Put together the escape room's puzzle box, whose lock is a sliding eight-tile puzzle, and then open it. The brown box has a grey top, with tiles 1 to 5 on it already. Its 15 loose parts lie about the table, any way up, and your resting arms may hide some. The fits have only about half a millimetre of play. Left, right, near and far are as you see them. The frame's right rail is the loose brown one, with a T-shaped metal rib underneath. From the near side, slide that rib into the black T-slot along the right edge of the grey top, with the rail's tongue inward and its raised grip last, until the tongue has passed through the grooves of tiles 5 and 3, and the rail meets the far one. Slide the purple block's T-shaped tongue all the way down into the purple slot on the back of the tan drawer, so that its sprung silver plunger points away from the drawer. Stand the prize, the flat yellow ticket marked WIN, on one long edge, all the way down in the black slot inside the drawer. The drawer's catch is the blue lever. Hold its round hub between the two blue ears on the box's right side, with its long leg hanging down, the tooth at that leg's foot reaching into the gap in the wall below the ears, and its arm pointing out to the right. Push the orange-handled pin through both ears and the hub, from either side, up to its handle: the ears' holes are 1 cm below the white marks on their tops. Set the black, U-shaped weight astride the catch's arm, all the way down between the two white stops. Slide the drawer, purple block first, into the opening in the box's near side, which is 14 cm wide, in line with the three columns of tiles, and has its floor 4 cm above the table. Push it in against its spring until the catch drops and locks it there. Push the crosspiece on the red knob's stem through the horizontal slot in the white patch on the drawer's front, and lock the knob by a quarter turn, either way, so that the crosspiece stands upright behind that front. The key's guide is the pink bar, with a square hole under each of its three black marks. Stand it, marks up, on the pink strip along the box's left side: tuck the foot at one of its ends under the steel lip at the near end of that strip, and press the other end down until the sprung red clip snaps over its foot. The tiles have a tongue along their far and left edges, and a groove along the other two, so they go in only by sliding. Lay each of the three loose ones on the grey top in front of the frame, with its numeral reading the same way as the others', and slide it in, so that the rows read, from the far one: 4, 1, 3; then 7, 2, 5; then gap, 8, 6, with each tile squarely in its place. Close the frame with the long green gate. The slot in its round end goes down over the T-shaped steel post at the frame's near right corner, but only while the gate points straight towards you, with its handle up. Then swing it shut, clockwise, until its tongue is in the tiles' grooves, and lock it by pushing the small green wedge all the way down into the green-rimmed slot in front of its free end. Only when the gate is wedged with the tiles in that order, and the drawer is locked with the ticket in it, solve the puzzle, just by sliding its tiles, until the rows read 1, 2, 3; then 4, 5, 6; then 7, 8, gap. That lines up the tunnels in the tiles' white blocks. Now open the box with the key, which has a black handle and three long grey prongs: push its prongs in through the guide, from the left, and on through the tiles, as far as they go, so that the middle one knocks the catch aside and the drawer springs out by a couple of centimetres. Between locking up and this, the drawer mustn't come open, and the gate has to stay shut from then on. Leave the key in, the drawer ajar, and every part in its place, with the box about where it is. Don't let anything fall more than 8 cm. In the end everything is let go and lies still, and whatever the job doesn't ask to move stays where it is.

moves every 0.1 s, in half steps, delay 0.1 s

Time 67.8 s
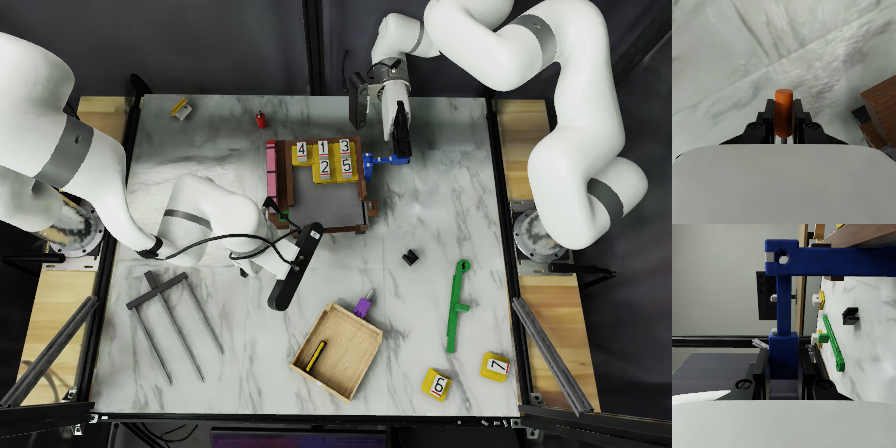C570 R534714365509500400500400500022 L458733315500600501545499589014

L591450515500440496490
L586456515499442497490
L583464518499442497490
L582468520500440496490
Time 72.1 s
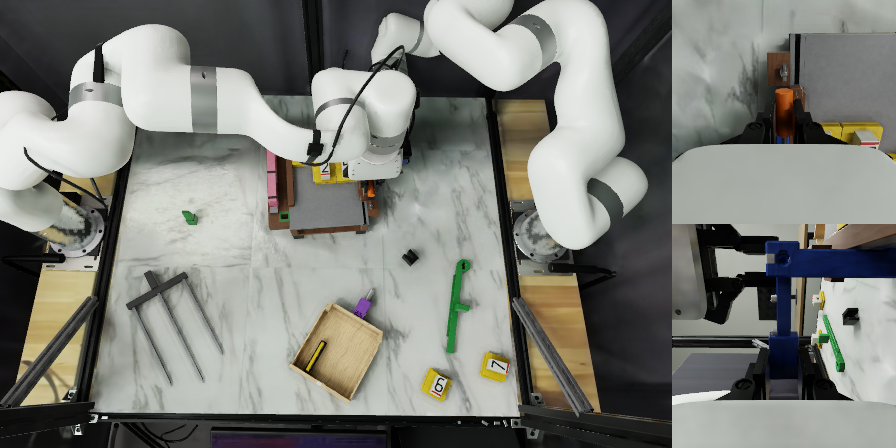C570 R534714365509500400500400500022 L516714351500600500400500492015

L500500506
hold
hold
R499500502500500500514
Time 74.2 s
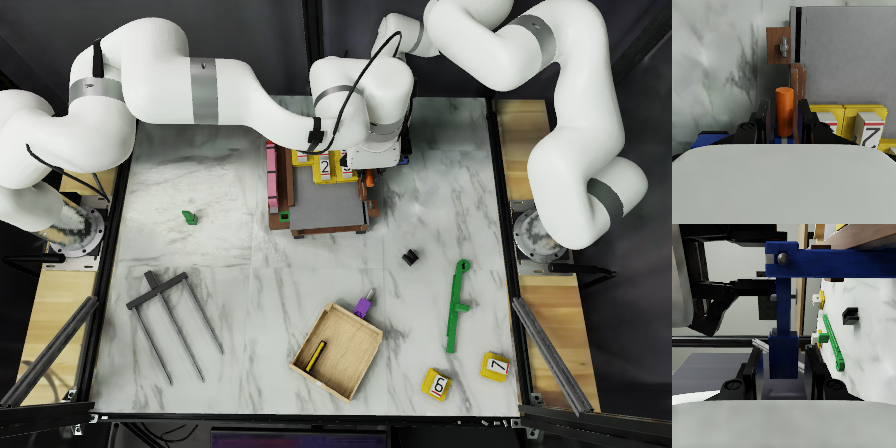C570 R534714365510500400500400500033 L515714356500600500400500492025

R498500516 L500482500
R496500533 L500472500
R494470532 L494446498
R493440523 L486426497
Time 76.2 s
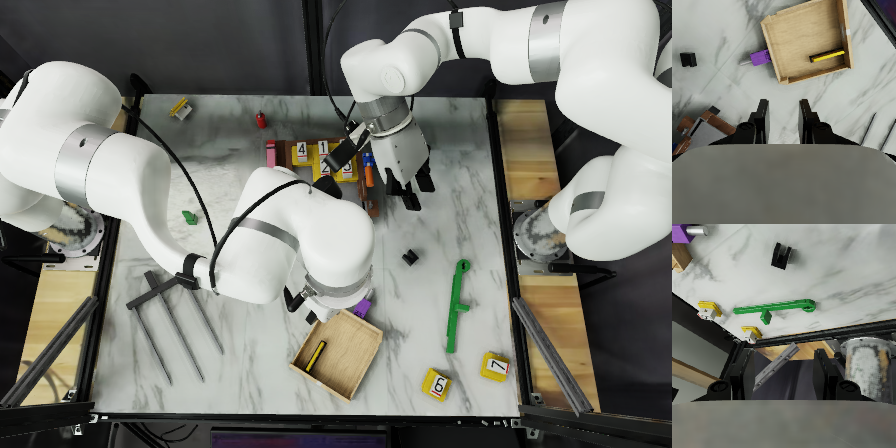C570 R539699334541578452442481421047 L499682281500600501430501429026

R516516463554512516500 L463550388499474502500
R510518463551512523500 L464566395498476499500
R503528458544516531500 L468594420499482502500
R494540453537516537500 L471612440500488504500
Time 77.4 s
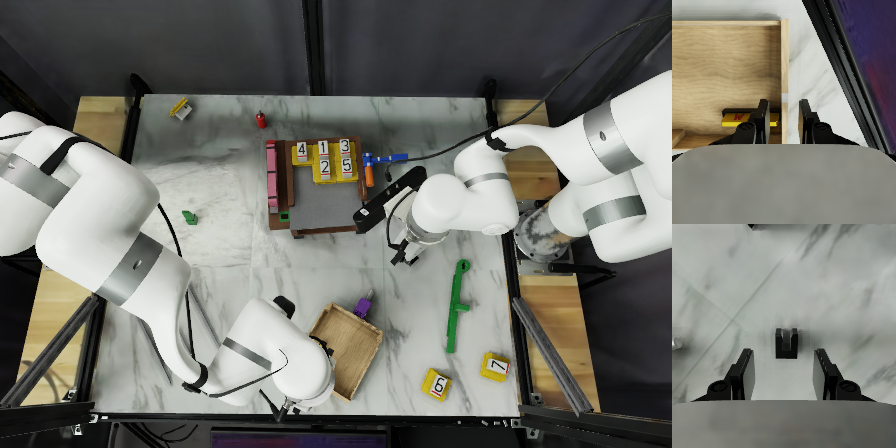C570 R539732320500600499426500433047 L488732253500600499450500414026

R504514500 L498514499
R504506500 L498506499
hold
hold
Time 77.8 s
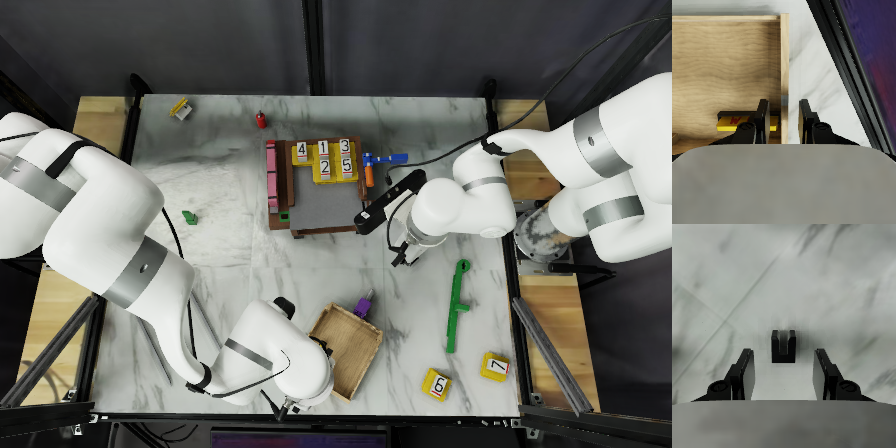C570 R540735320501600500426500433047 L488734253500600500450499414026

hold
R501518498
R501534498
R506544500
R506544500
R506536500
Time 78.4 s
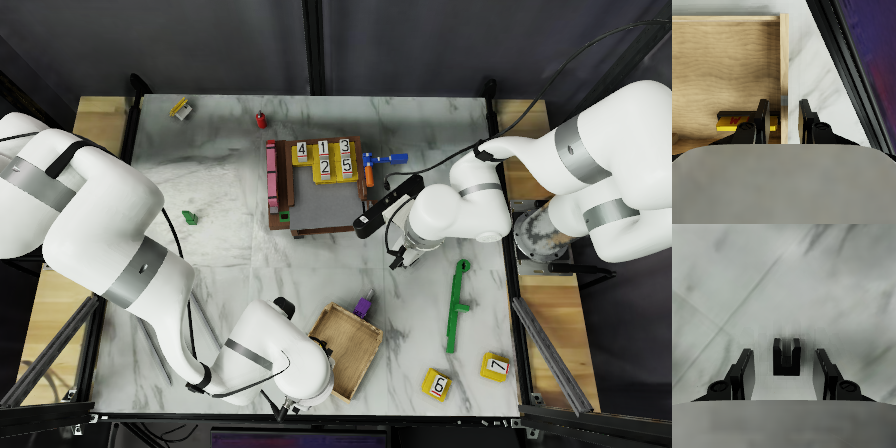C570 R539740319500600499426499433047 L488734253500600500450499414026

R506526500
R503514499500500500460
R503506499500500500460
R502502501500500500464
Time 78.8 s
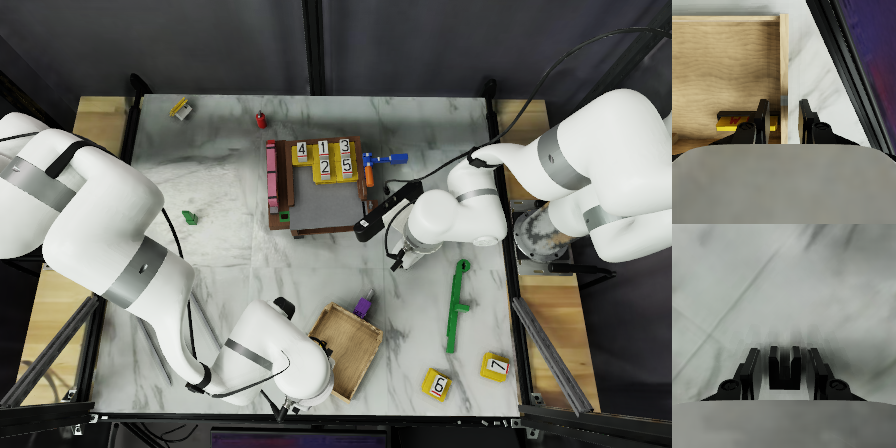C570 R540745319500600499426500433030 L488734253500600500450499414026

R502502501500500500477
R502502501500500500477
R502500501500500500477
R500484500 L500488500
R500468500 L500478500
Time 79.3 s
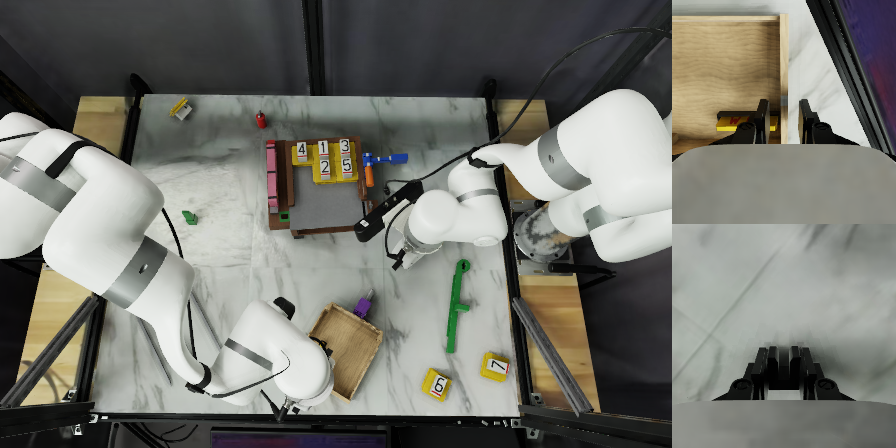C570 R540745319500600499426500433024 L488734253499600500450499414026

R492452505495512502490 L500486500
R491446512490522503490 L500502500
R489450517485538505490 L497514501
R490458522479552505490 L497516501
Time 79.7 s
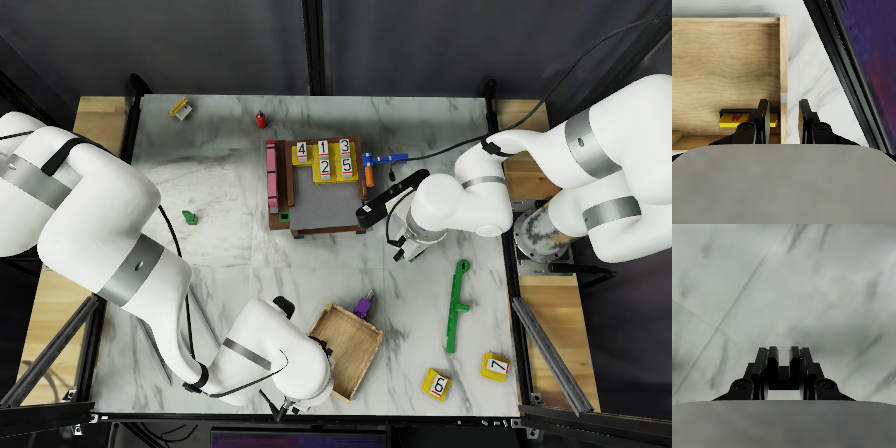C570 R540736321500600494418497443024 L488732253500600499450499414026

R492464522474554505490 L497512501
R490462522474554505490 L499506502
R488458521474554507490
R482456521473552509490
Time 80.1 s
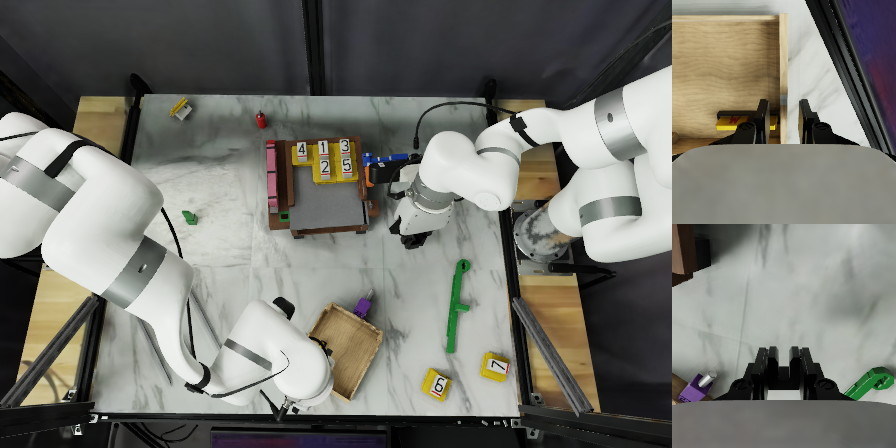C570 R538729325491597477403487482024 L488734253500600500450499414026

R480454520471550510490
R477450521470552512490
R475446523469550514490
R474444524468548516490
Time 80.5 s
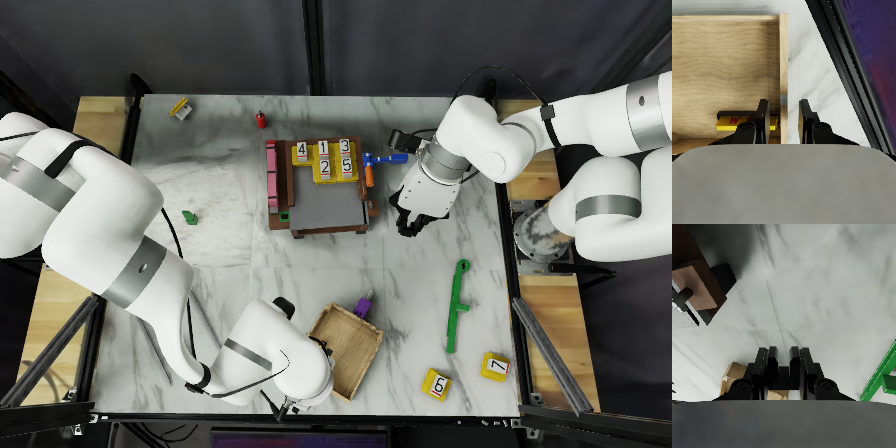C570 R534719328472588462405480524024 L488734253500600500450499414026

R470438529468548518490
R469432531467546520490
R469426538468544522490
R469422542469544525490
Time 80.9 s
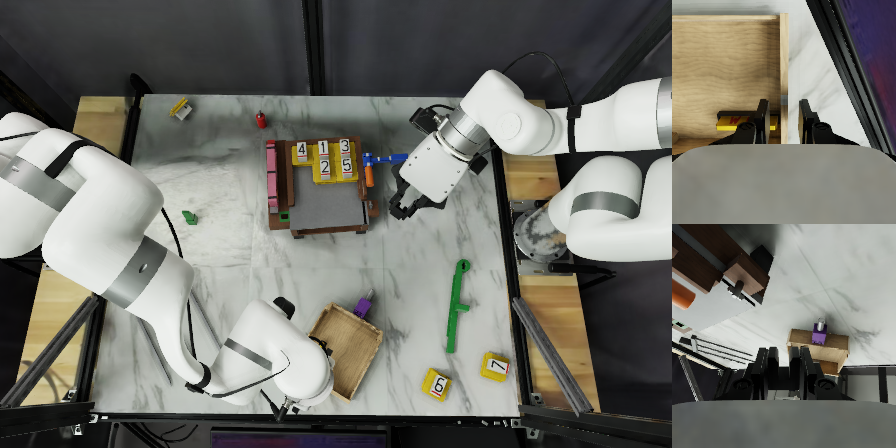C570 R528707333450574456420480557024 L488734253500600500450499414026

R472416547468544529490
R475412550469542531490
R480408559471540532490
R485404563470540534490
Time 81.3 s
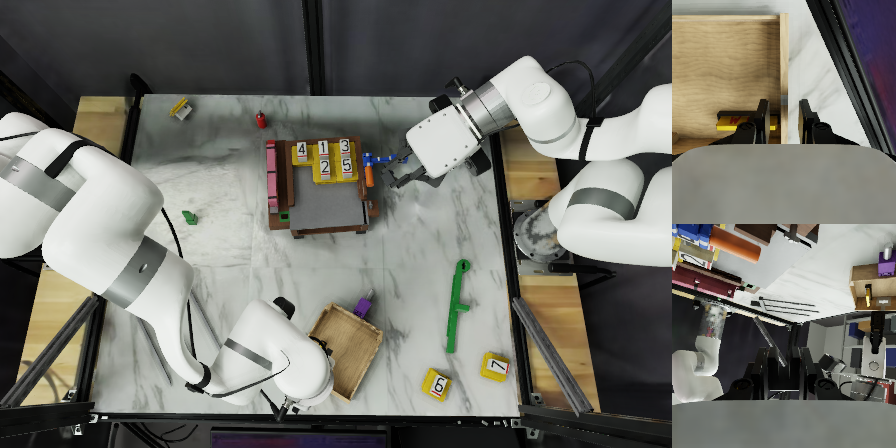C570 R521687343420547462451485586024 L488734253500600500450499414026

R492418572469538538490
R498434574470534540490
R500502575477528534490
R502558569483522528490
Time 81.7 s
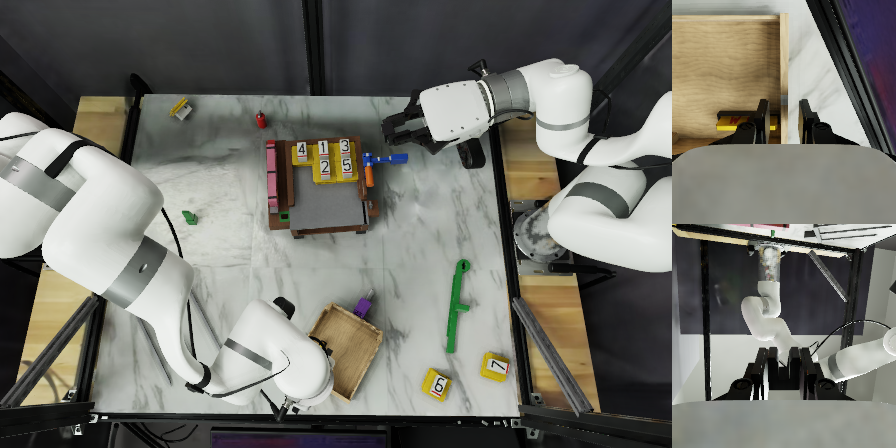C570 R519671358403514479478494597024 L488734253500600500450499414026

R508612541485516511490
R511632515490508503490
R515620501492506499490
R516600502494510500490
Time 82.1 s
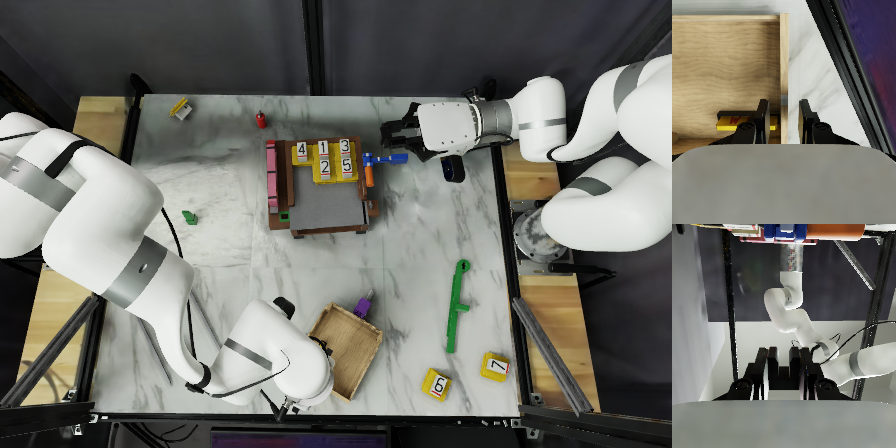C570 R520691365401502487487497599024 L488734253500600500450499414026

R511566498496506500490
R507550498494504498490
R501528503
R501520503
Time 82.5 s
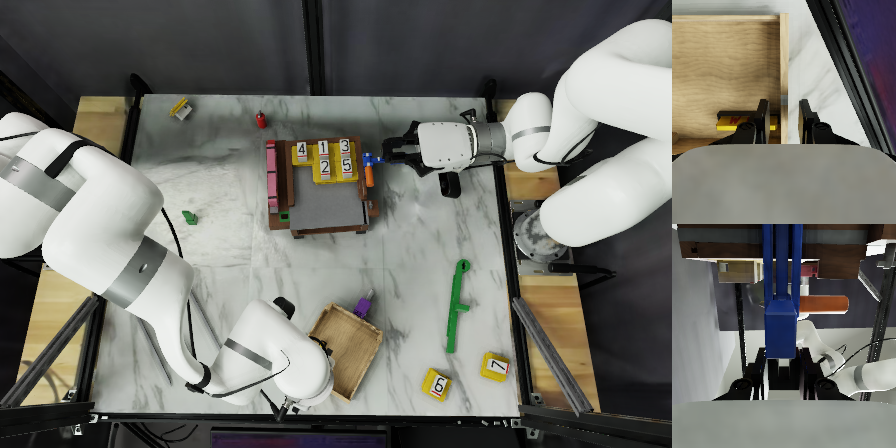C570 R522703364400501491491499600024 L488734253500600500450499414026

R499510502
R500508500
R500504500
R499504502
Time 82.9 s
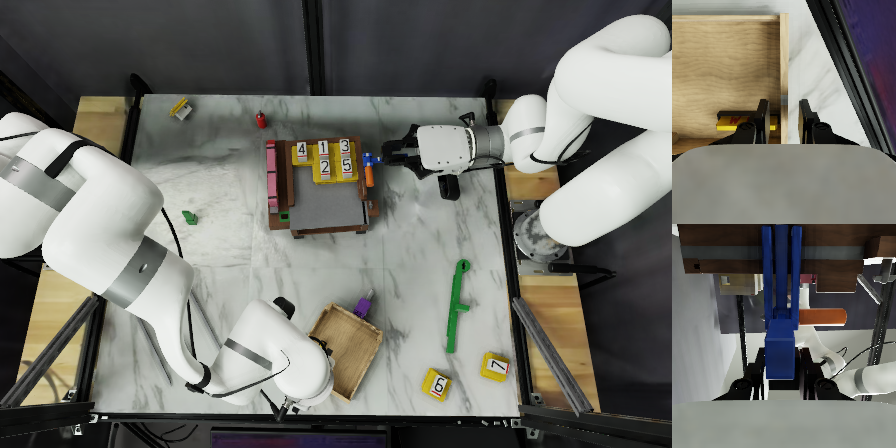C570 R522706364400501491491500600024 L488734253500600500450499414026

hold
hold
hold
hold
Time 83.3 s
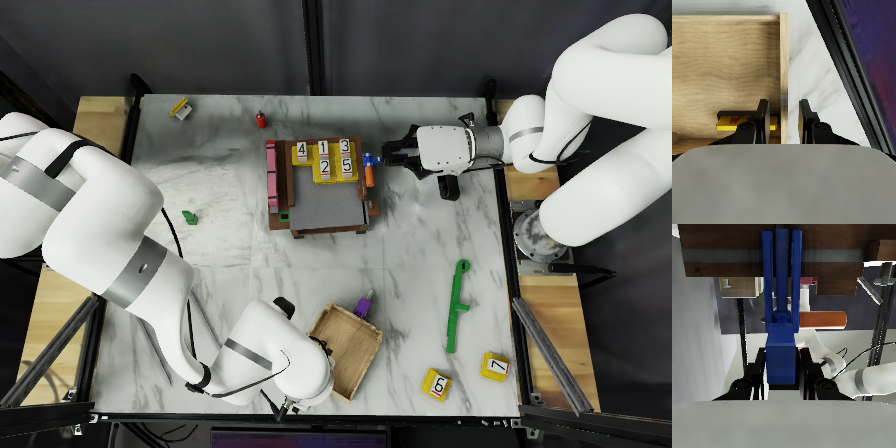C570 R522706365400501491491500600024 L488734253500600500450499414026

R499504502500500500509
R497508501
R497512501
R500514500
R500516500
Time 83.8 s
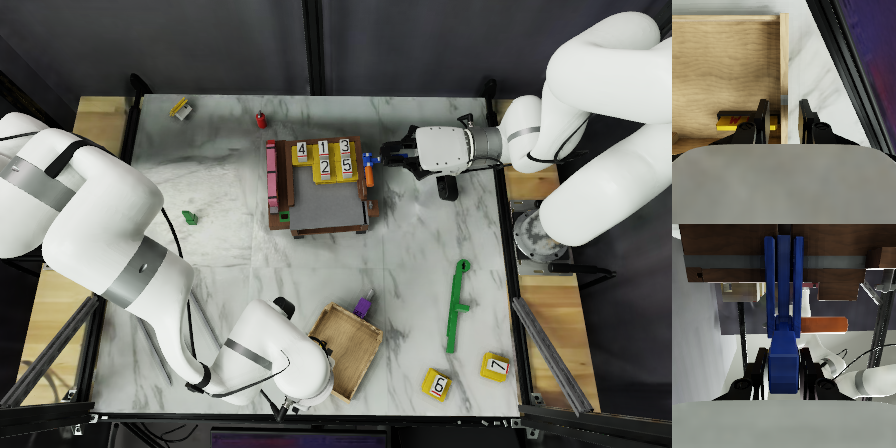C570 R522708365400501491491500600024 L488734253500600500450499414026

R502516501
R502516501
R504516501
R504516501
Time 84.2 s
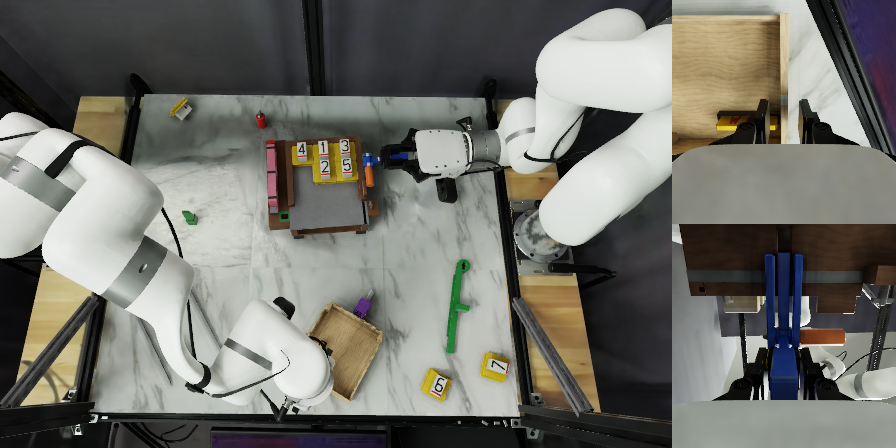C570 R522711365400501491491500600024 L488734253500600500450499414026

R502514501
R498510499
R496506500
R496506499
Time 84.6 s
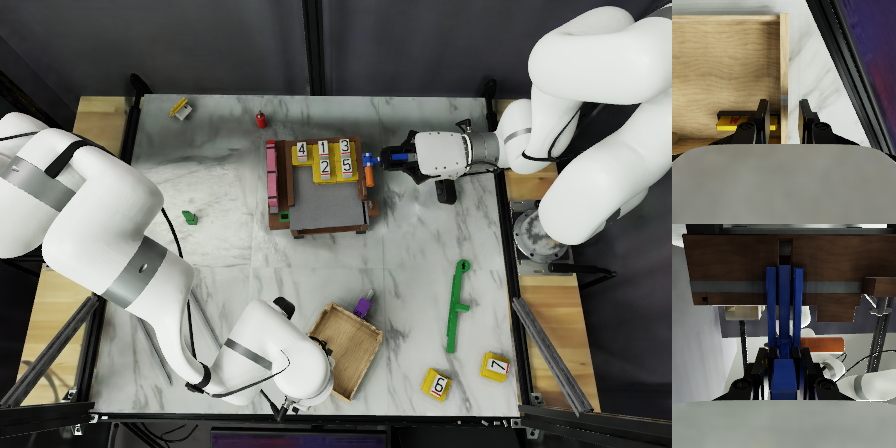C570 R522713365400501491491500600024 L488734253500600500450499414026

R496504499
R496504499
R496502499
R498502499
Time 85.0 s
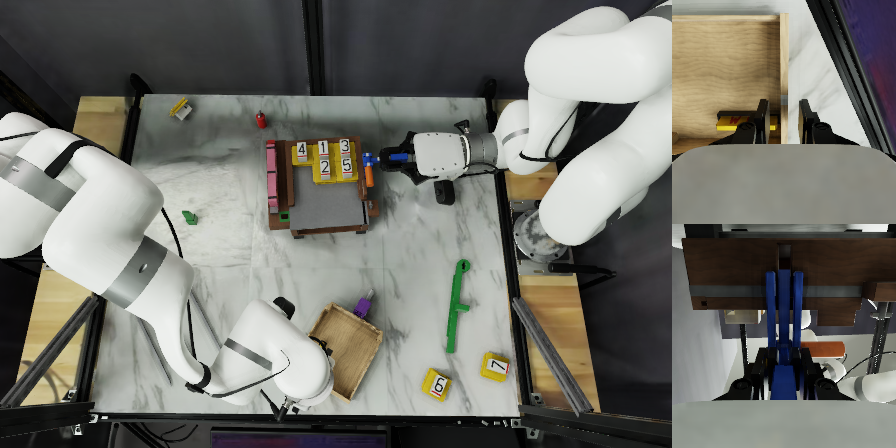C570 R522714365400501491491500600024 L488734253500600500450499414026

R498504499
R500504500
R504504500
R504504500
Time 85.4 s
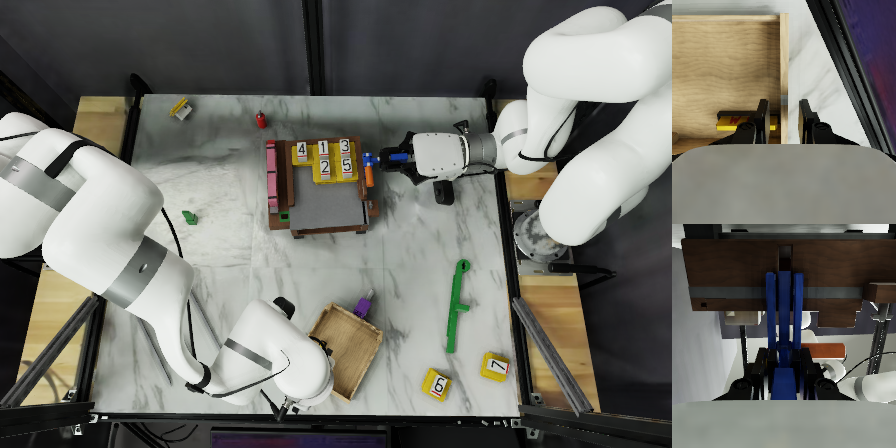C570 R522714365400501491491500600024 L488734253500600500450499414026

R502504501
hold
hold
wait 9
R500502500500500500514 L500488500
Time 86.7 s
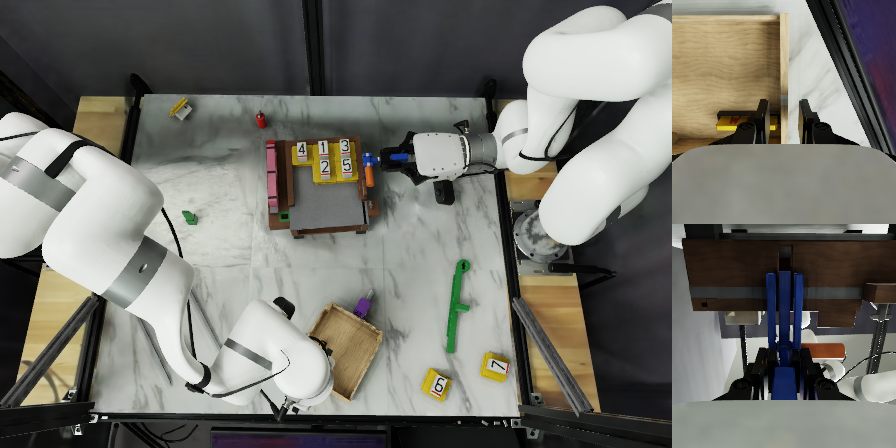C570 R522714365400501491491500600024 L488734253500600500450499414026

R500500500500500500512 L500478500
R498498499500500500508 L503486499
L503502499
L500514500
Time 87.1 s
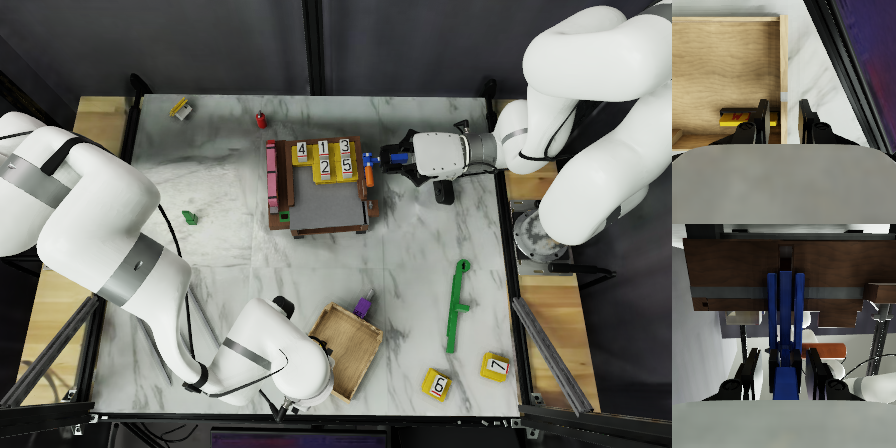C570 R522714365400501491491500600035 L488732253500600499450499414026

L498516499
L498510499
hold
hold
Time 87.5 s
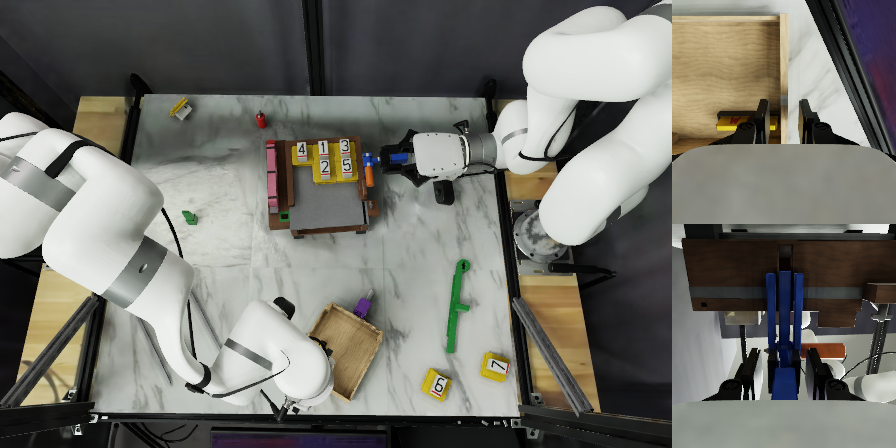C570 R522714365400501491491500600035 L488734253500600500450499414026

hold
L501516498
L503534499
L500544500
L498542499
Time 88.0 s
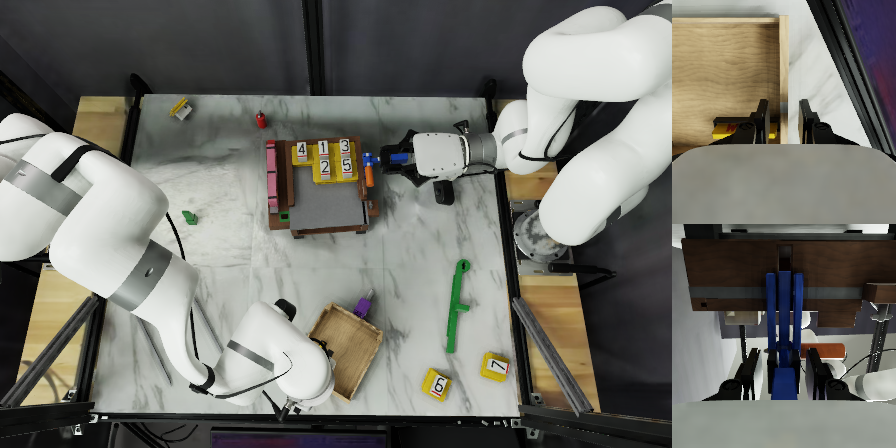C570 R522714365400501491491500600035 L488738253500600499450499414026

L497532501
L497524501
L500512500502498501473
L500506500503500499473
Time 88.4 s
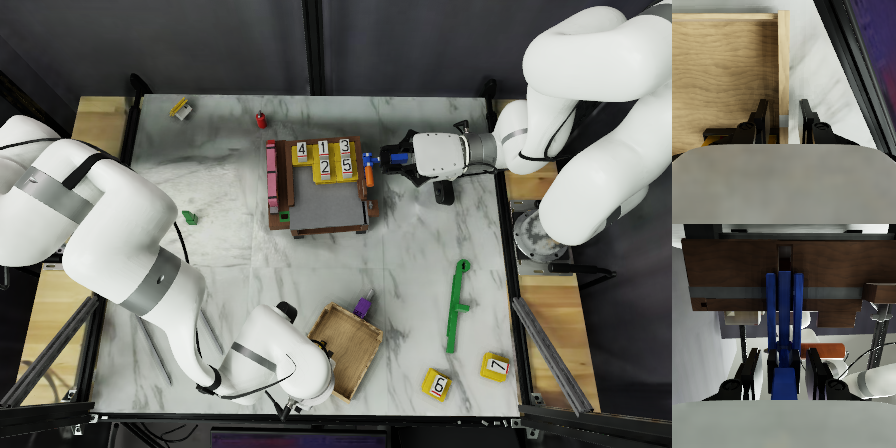C570 R522714365400501491491500600035 L488744253499600500450500413021

L501500498501500498483
L500500500500500500493
L500500500500500500493
L500500500500500500493
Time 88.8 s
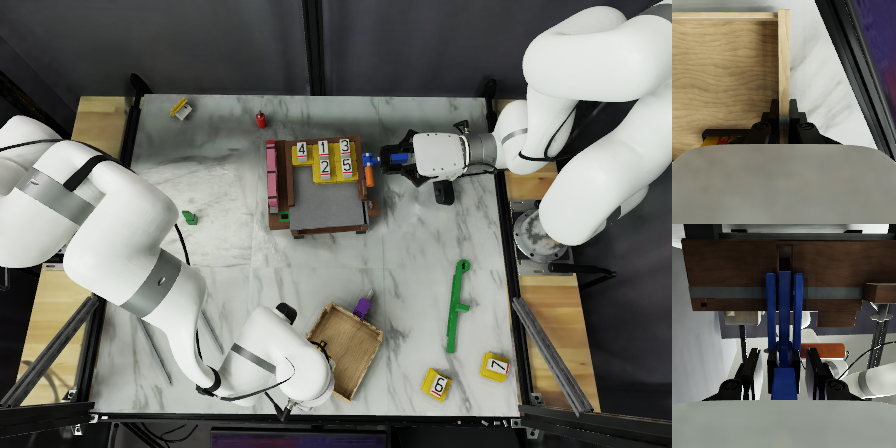C570 R522714365400501491491500600035 L488745253500600501450500413007

R513500500 L500484500
R525500503 L500466500
R532500506 L510454512501486498493
R532498506 L517454528501472498493
R526498505 L529470549498456499493
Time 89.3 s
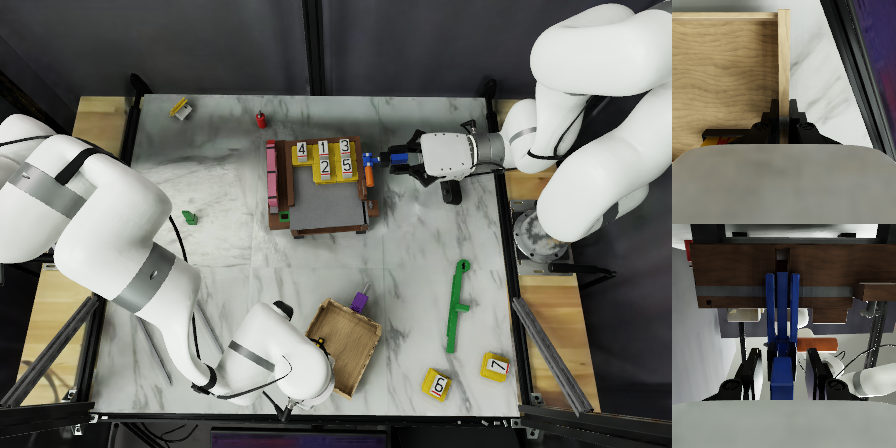C570 R527714365400501491491500600035 L489739255500600501457501410007

R517498506 L536484565498444499493
R509498503 L536492575500440500493
L534490575500440500493
L517492585500464500493
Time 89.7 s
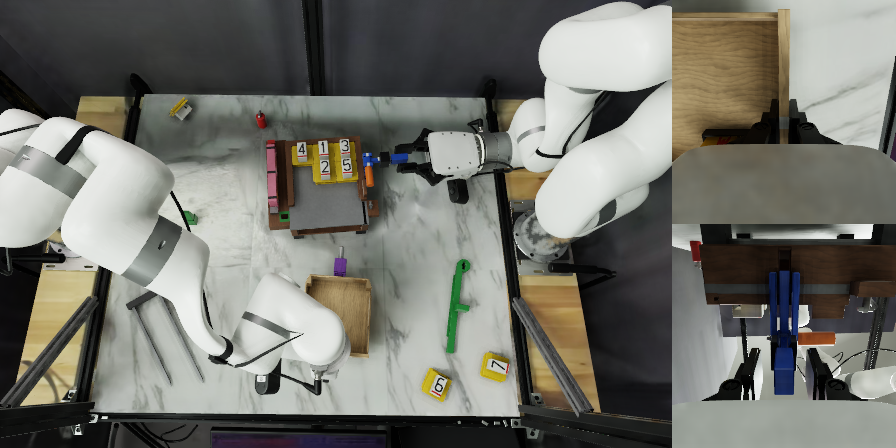C570 R530714366400501491491500600035 L495736266499600500492500400007

L501496594500488500493
L492498578
L492500557
L496498535
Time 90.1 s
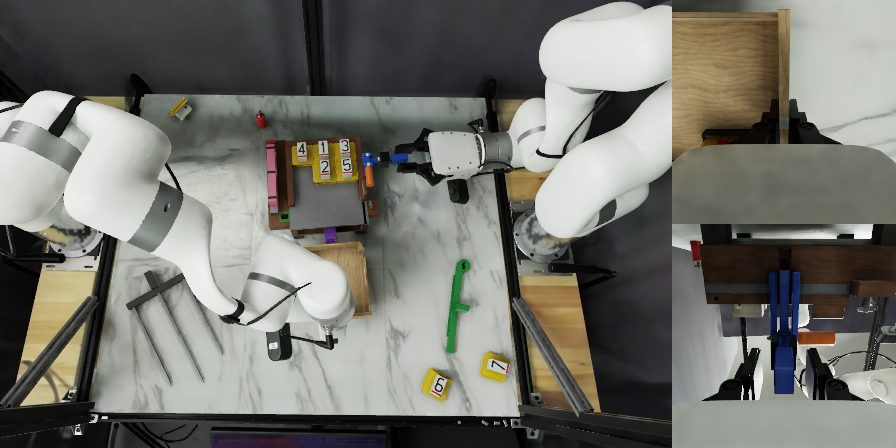C570 R530714366400501491491500600035 L496735285499600500509500400007

L497498525
L499498515
L500498511
L502498507
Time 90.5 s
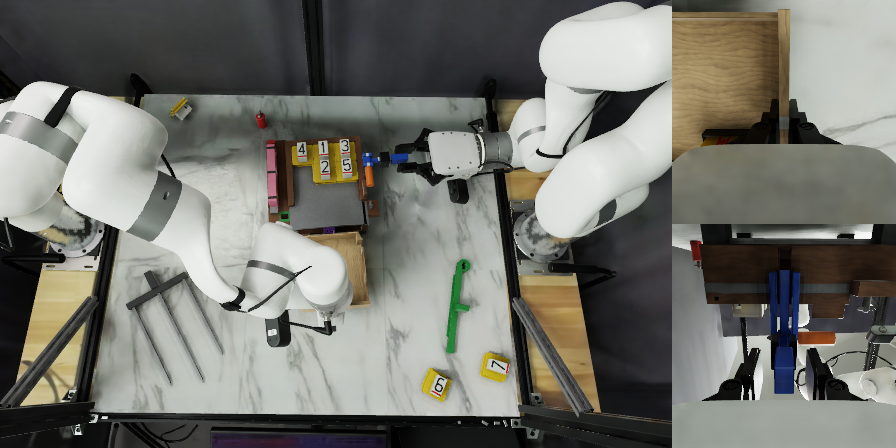C570 R530714366400501491491500600035 L496735289499600500509500400007

L500498506
L500498504
hold
hold
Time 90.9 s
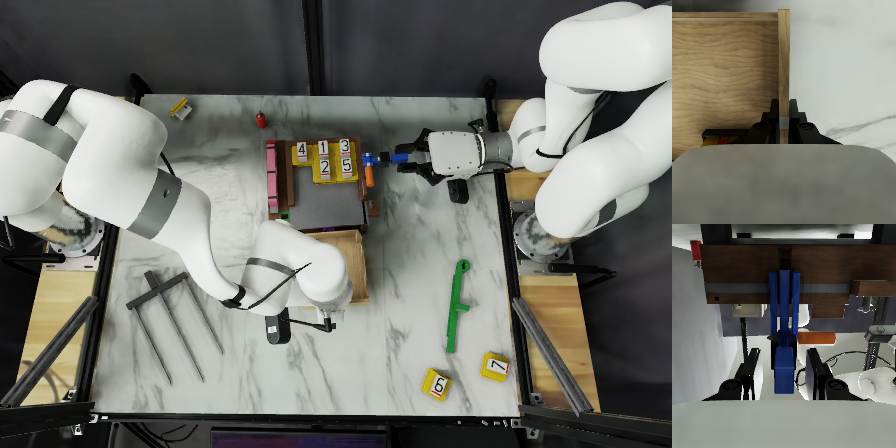C570 R530714366400501491491500600035 L496735290499600500509500400007

hold
L500498504
L500498511
L500498513
L498500510
L499500508
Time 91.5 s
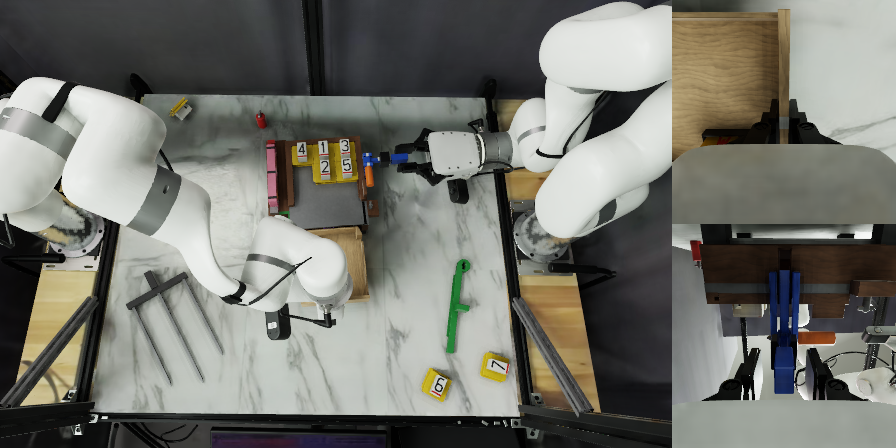C570 R530714366400501491491500600035 L496735292499600500509500400007

L498500510
L500498511
L500500513
L498500506
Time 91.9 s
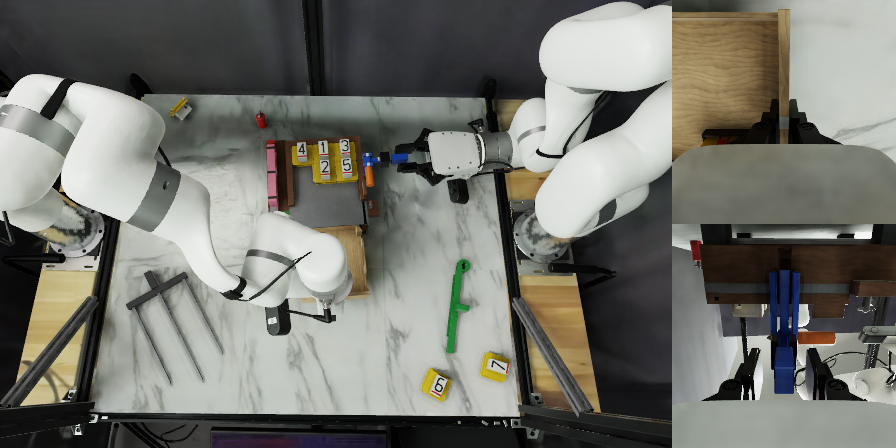C570 R530714366400501491491500600035 L496735294499600500509500400007

hold
hold
hold
L499500508500500500508
L499500519
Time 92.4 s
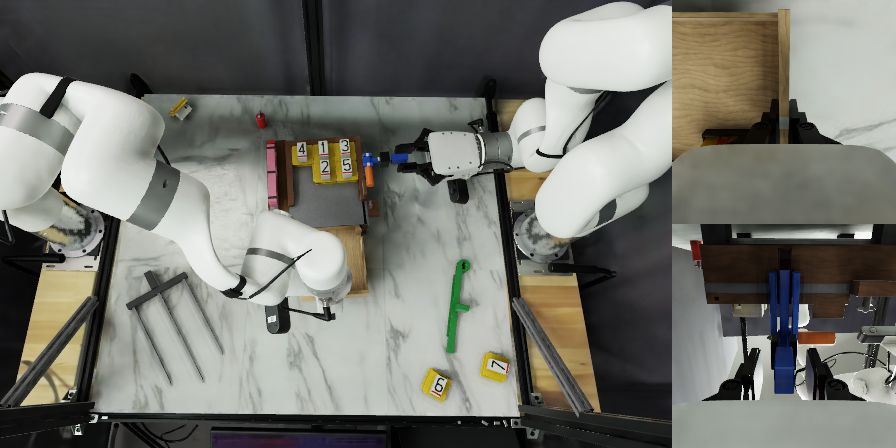C570 R530714366400501491491500600035 L495735295499600500509500400007

L498500529
L496500533
L494502545
L494502555
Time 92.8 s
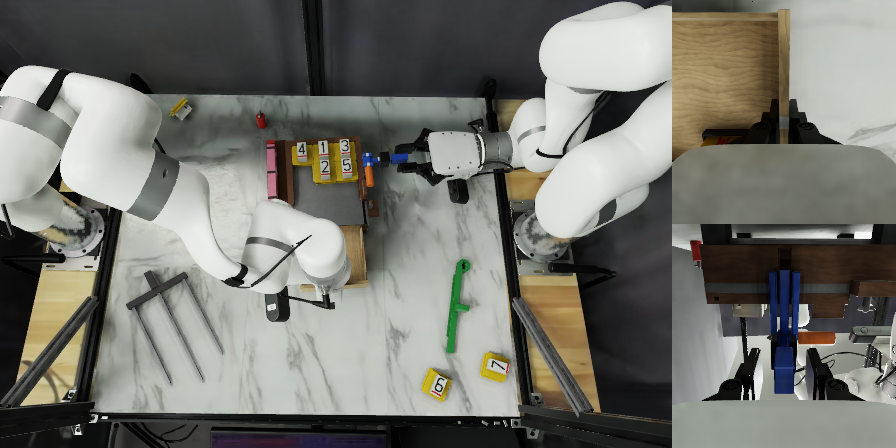C570 R530714366400501491491500600035 L495735301500600500509500400007

L492502561
L492502561
L492502561
L492504561
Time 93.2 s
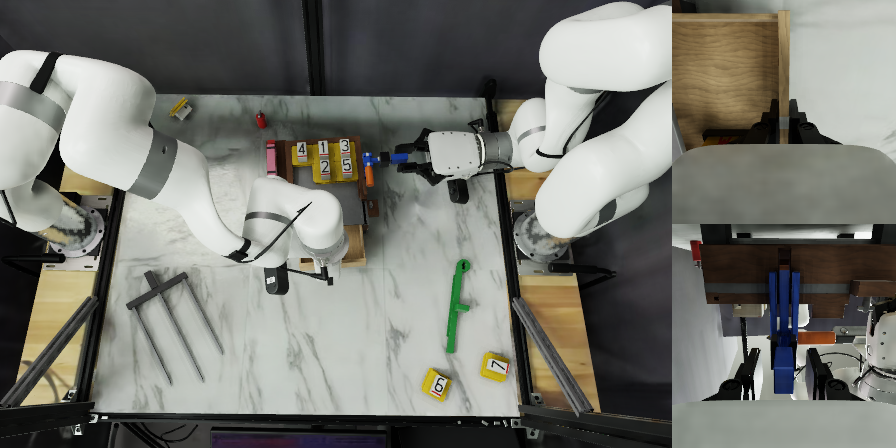C570 R530714366400501491491500600035 L494734313500600500508500400007

L493504548
L493502536
L496502518
L498502506
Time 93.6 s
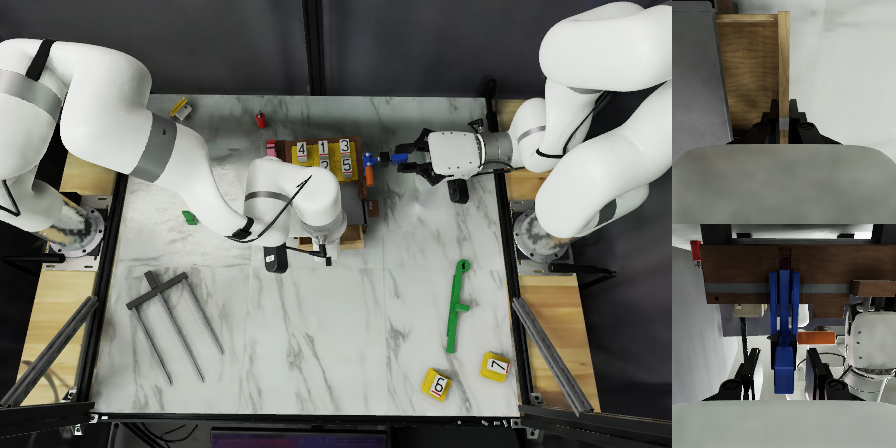C570 R530714366400501491491500600035 L493735322500600500509500400007

hold
hold
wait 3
L497500501500500500514
L497500501500500500508
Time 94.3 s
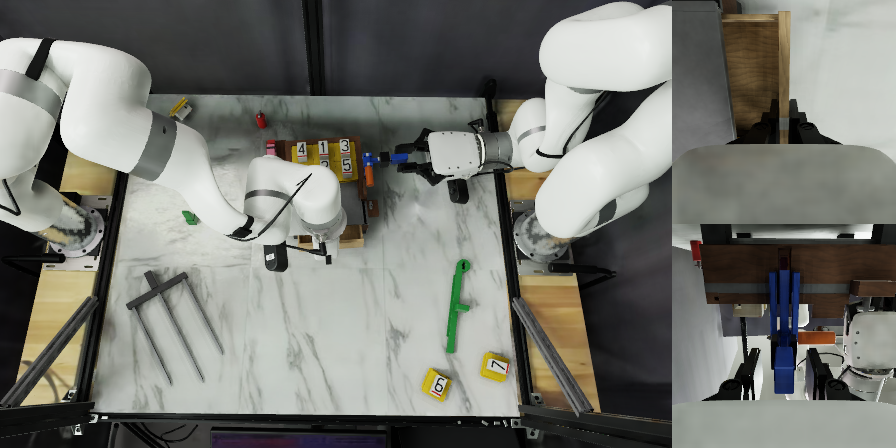C570 R530714366400501491491500600035 L493735322500600500509500400008

L500498500
L502496501
L502480501
L500466500
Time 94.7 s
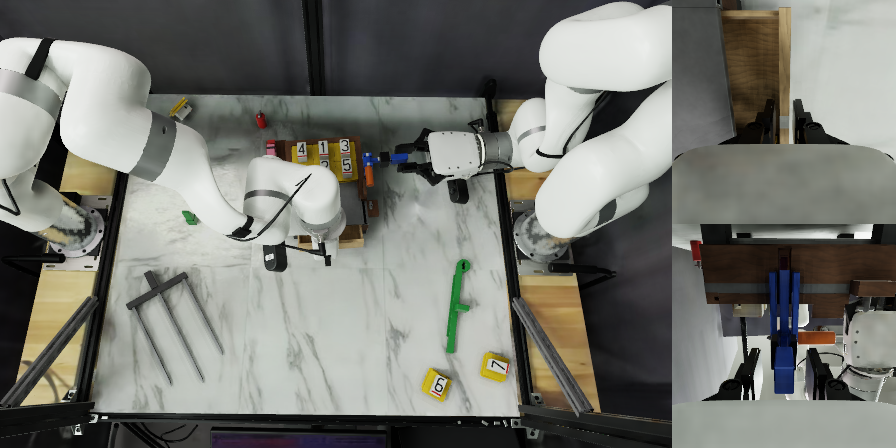C570 R530714366400501491491500600035 L492734322499600500509500400015

L504448500
L502442501
L508458479
L507482458
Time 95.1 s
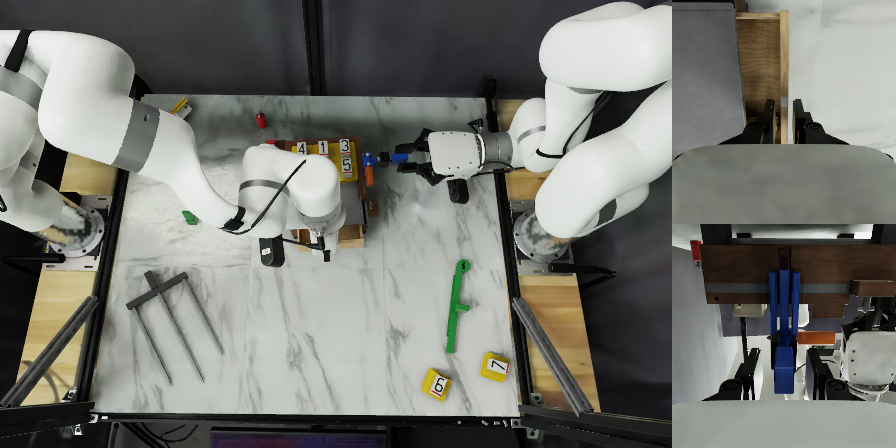C570 R530714366400501491491500600035 L492726322499600500509500400015

L503512458
L502530473
L500548487
L497558497
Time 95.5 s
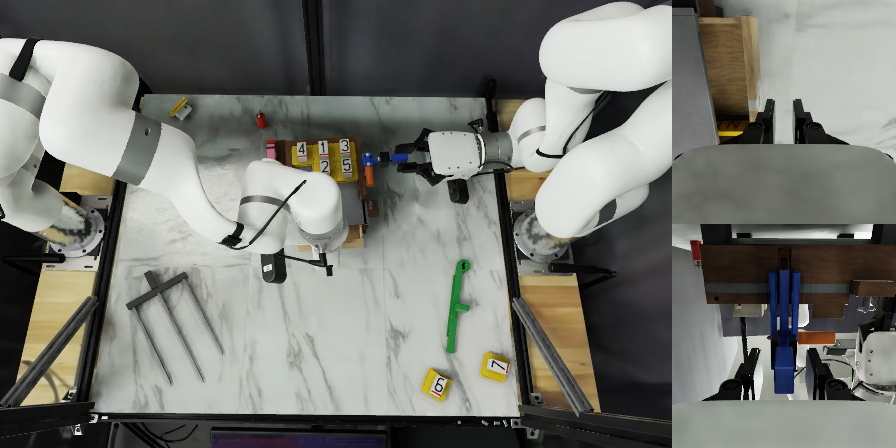C570 R530714366400501491491500600035 L494727315500600500509500400015

L495544509
L494526515
L498508523
L495504526
